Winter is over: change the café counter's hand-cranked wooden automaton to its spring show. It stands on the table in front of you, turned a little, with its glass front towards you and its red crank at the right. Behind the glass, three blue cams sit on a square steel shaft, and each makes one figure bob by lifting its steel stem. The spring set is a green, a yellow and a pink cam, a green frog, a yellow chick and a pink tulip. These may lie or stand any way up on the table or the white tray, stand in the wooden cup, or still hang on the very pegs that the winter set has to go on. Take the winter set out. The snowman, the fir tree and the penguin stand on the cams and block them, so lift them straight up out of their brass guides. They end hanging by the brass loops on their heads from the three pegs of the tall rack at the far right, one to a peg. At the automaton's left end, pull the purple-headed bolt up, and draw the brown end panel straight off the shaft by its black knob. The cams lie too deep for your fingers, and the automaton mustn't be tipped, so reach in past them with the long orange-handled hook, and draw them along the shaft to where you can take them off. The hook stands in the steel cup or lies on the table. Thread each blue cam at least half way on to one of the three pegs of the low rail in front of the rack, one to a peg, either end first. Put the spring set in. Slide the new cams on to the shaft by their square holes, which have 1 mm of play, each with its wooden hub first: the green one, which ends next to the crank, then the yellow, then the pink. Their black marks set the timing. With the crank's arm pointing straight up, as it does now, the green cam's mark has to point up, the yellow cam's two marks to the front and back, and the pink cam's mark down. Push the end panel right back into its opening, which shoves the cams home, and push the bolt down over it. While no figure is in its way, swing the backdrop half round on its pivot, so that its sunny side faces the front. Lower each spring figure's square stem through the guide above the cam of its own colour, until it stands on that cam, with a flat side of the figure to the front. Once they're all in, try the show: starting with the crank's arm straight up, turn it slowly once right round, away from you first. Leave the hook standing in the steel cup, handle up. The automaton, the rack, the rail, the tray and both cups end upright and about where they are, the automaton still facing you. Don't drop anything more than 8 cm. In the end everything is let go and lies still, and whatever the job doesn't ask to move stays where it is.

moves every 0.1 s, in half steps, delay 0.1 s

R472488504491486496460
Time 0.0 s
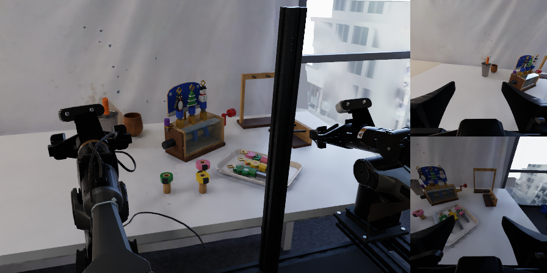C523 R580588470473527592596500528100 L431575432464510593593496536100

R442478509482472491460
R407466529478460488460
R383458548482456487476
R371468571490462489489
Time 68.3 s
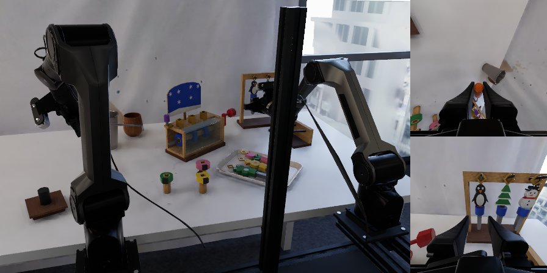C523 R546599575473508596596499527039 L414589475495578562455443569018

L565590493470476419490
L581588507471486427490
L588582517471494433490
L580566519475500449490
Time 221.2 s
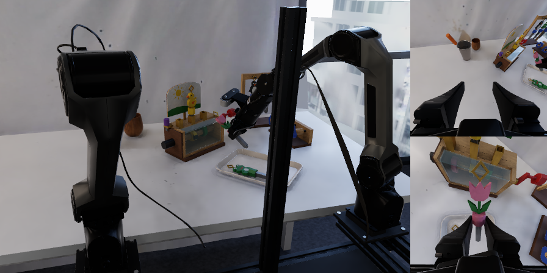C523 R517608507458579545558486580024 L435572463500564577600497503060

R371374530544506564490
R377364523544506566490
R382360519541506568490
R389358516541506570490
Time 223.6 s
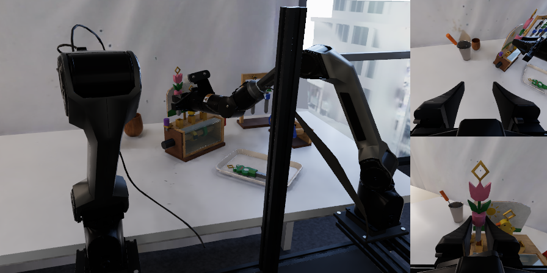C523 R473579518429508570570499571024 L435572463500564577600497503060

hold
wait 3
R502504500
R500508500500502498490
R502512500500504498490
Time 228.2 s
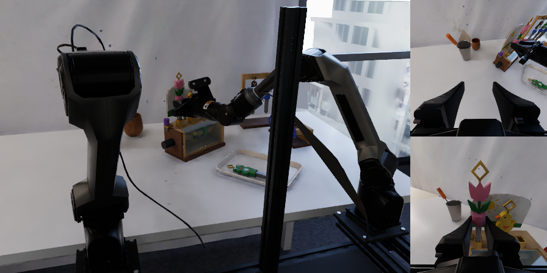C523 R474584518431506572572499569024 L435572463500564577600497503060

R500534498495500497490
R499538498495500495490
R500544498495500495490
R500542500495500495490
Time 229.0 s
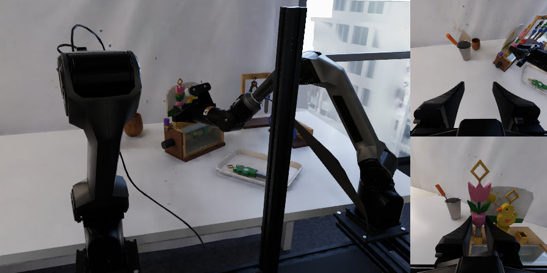C523 R474588518431506572572499569024 L435572463500564577600497503060

R498548501
R498552501495500497490
R496556501493498494490
R496558501492498492490
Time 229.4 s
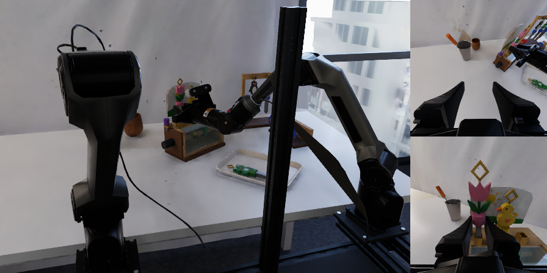C523 R474588518431503573573499569024 L435572463500564577600497503060

R496560499490498491490
R496560499490498491490
R496558499490498491490
R496558499488498489490
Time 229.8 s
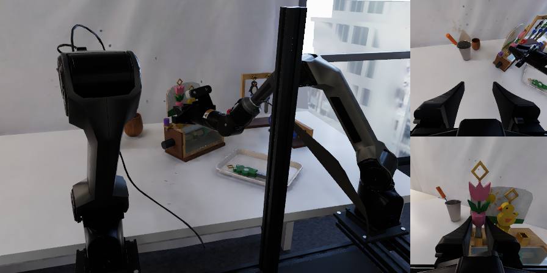C523 R474588518431501573573499569024 L435572463500564577600497503060

R496558499488498489490
R496558499488498489514
R496556499488498489514
R496558499488498489511
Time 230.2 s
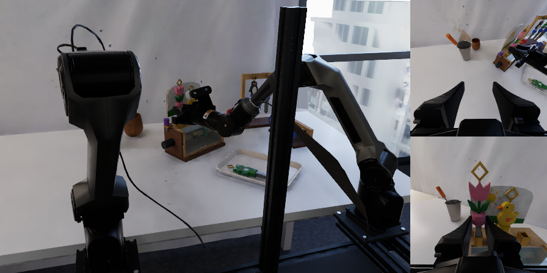C523 R474592518431504572572499569030 L435572463500564577600497503060

R498514500
R497468503507500506500
R499470504507502506500
R499472504505502505500
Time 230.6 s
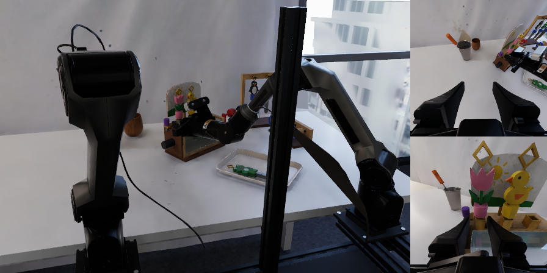C523 R474601517431513571572499570036 L435572463500564577600497503060

R510472492505502505500
R524472479505502505500
R545478458501500502500
R563490443497500497500
R575508444482498479512
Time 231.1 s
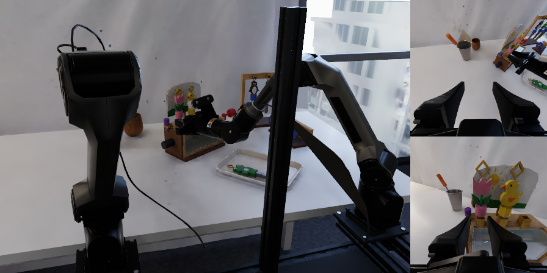C523 R477597514431511571571499570036 L435572463500564577600497503060

R582520450468494463512
R588536453459492451506
R594548453452490443500
R599556450451490439500
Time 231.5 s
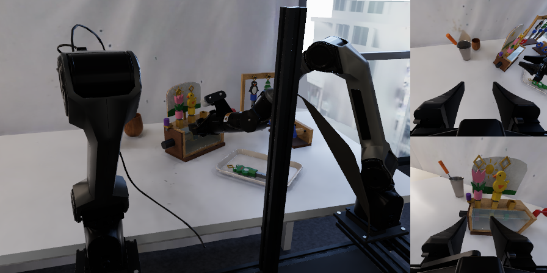C523 R491599504432535565569498573048 L435572463500564577600497503060

R602558447452488437500
R602556445452488437500
R603554443452488437500
R600546446452490437500
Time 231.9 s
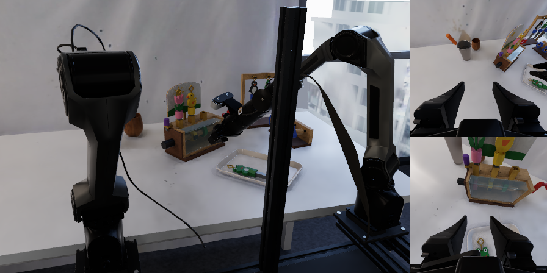C523 R507608494447571546563497578048 L435572463500564577600497503060

R597540450454490437500
R594536451454490437500
R592534452454490437500
R585534455455492442500
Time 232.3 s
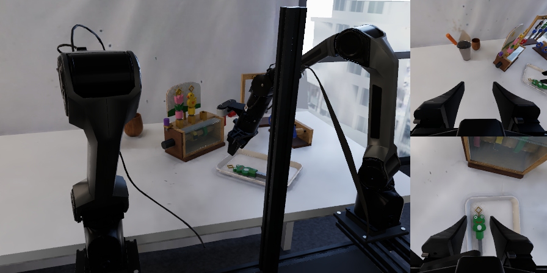C523 R522614485473594522556497582048 L435572463500564577600497503060

R578534457456492444500
R562528466464494454500
R549520475472496464500
R532514485482498479500
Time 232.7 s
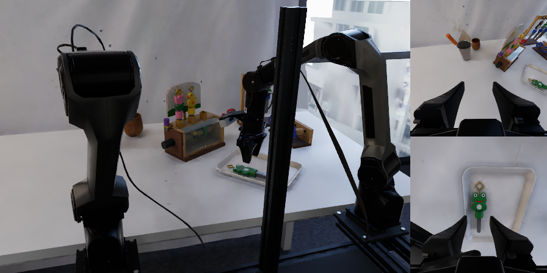C523 R533617479499600501552500585048 L435572463500564577600497503060

R521508491491500487500
R514506495496500493500
R511506497495500495500
R509506496495500495500
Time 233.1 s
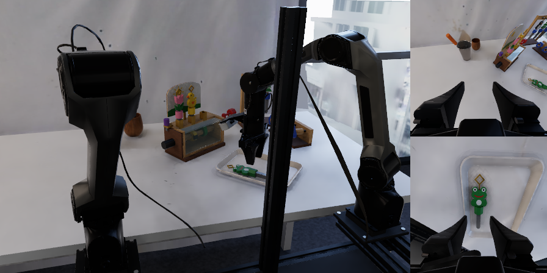C523 R535618478504600498551500586048 L435572463500564577600497503060

R509506496495502497500
R509506496
R507504498
R503504497
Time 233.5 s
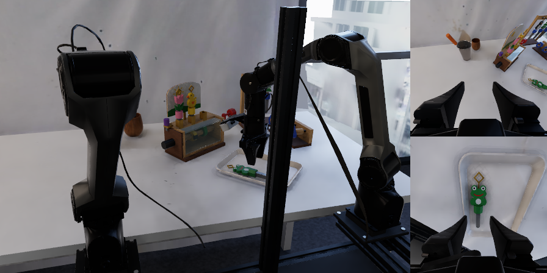C523 R536618478505600496552500586048 L435572463500564577600497503060

R501502496
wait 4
R500518498
R499534496
R499550496
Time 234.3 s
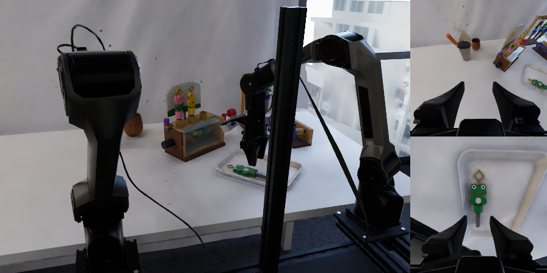C523 R537620477507600495552501586048 L435572463500564577600497503060

R497554497
R496548499
R494540499
R494528501
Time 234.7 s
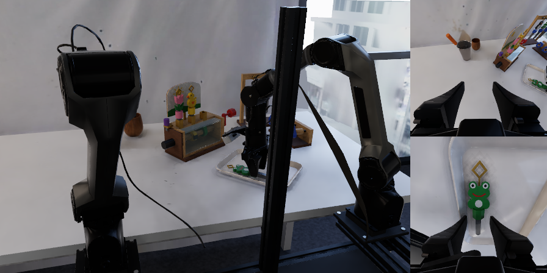C523 R538628476508600494552501586048 L435572463500564577600497503060

R494520501
R492510500
R492506500
R494502501
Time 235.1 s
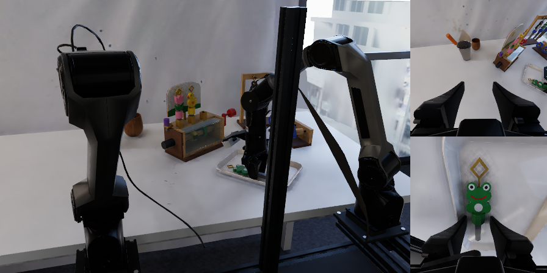C523 R538631476507600494552501586048 L435572463500564577600497503060

R494502501
R494502501502500500460
R494502501502500500460
R494502499501500502467
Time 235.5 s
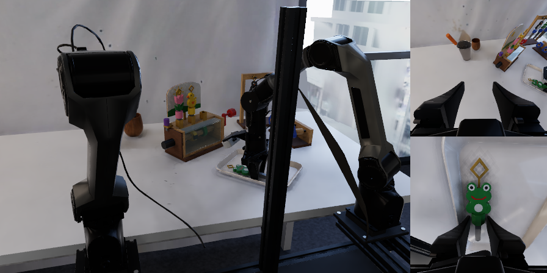C523 R538631476507600494552501586028 L435572463500564577600497503060

R496500501501500502477
R496500501502500500477
R496500501502500500477
R498484501
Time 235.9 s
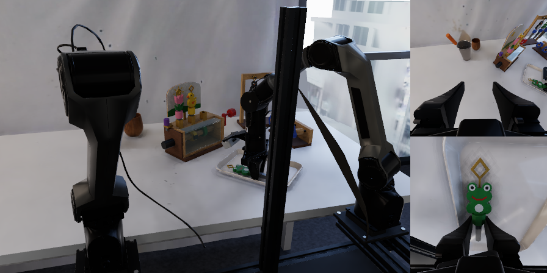C523 R538631476507600494552501586024 L435572463500564577600497503060

R498470501
R493446511508502508490
R487424521515504514490
R473406545532506528490
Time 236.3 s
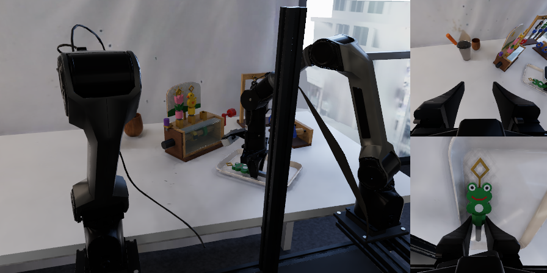C523 R537628477505600497552500586024 L435572463500564577600497503060

R462400565546510540490
R449394580554512550490
R447392592559512554490
R443388597558512555490
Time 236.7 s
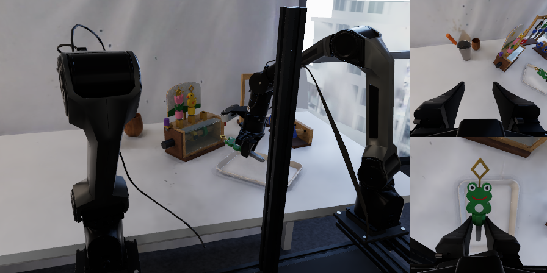C523 R528614486483597520557493582024 L435572463500564577600497503060

R440386601558512557490
R437384606555512561490
R434382609555510563490
R431384613555510563490
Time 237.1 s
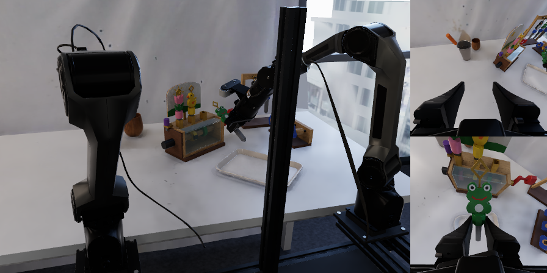C523 R517599503457576548565489575024 L435572463500564577600497503060

R428388616552508564490
R426402616548506565490
R426406616546502565490
R434414603543498558490
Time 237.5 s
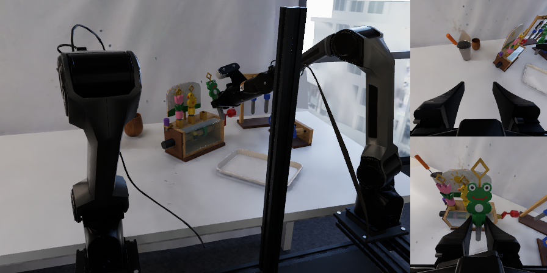C523 R504585522439543567572494569024 L435572463500564577600497503060

R442422593541496553490
R462452563530496538490
R480480540521496526490
R493496521512498511490
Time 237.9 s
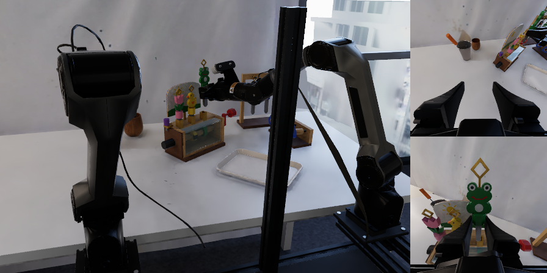C523 R494578535431514571572501570024 L435572463500564577600497503060

R497500514509500506490
R500490510507500504490
R502480509507500504490
R502478507506500501490
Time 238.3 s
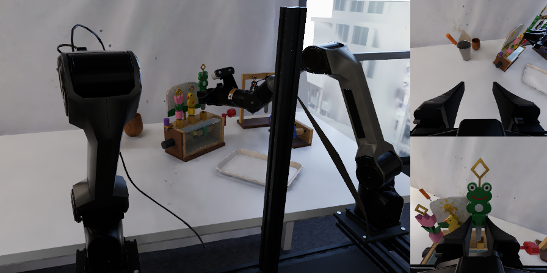C523 R493581536430510571571502570024 L435572463500564577600497503060

R502476507506500501490
R504478507506500501490
R504478507506502501490
R502478507
R501480504
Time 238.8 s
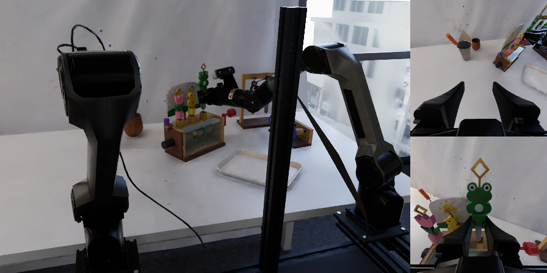C523 R493581536430510571571501570024 L435572463500564577600497503060

R501486502
R501490502
R502492500
R502492500
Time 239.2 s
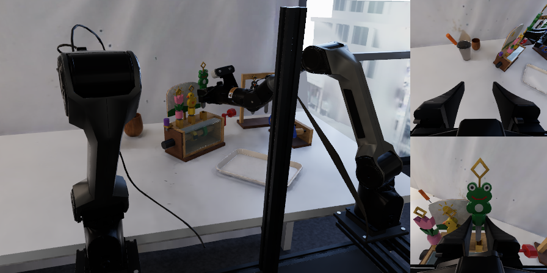C523 R493580537430509571571500570024 L435572463500564577600497503060

R500494500
hold
hold
hold
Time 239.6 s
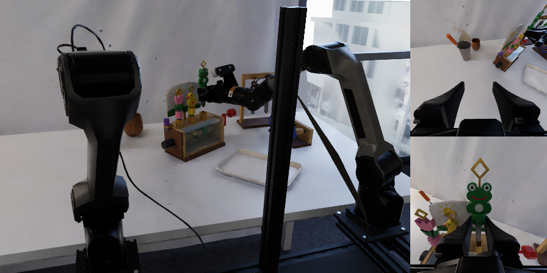C523 R493579537430508571571500570024 L435572463500564577600497503060

hold
R500506500
R500510500499500498490
R500512500
R500516502497498495490
R500516502
R500516500
R500522500
R500528498
R500528498
R499532498
R499538498
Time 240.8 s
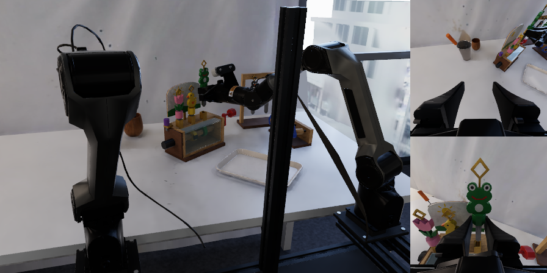C523 R493578538430508571571499570024 L435572463500564577600497503060

R499540498
R499542498
R499542498
R499538498
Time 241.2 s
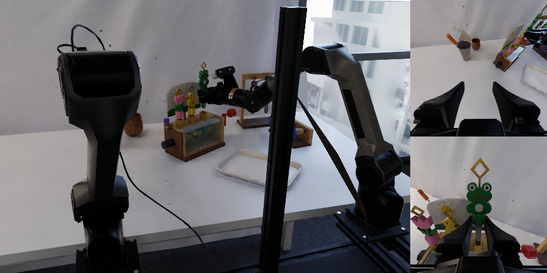C523 R493580538430508571571500570024 L435572463500564577600497503060

R499534498
R499530496
R499528496
R499526496
